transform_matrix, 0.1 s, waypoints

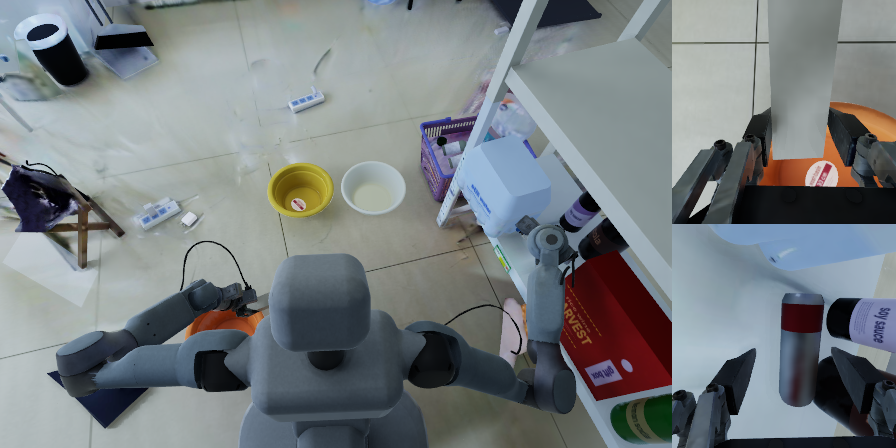R 398 -709 457, 41 -48 -78, 44 -65 63, 69. L 311 268 192, 20 -38 -91, -96 -26 -10, 44. Camera -187 -20 1618, 50 -1 -86, -4 -100 -1
right matrix: 0.800 0.437 0.411 0.398 0.597 -0.645 -0.476 -0.709 0.057 0.626 -0.777 0.457; gripper: 0.069
left matrix: 0.196 -0.960 0.197 0.311 -0.890 -0.259 -0.376 0.268 0.412 -0.102 -0.905 0.192; gripper: 0.044

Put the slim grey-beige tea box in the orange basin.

right matrix: 0.815 0.434 0.384 0.401 0.578 -0.655 -0.487 -0.716 0.040 0.619 -0.784 0.457
left matrix: 0.241 -0.954 0.182 0.300 -0.903 -0.288 -0.318 0.303 0.356 -0.087 -0.930 0.180; gripper: 0.000
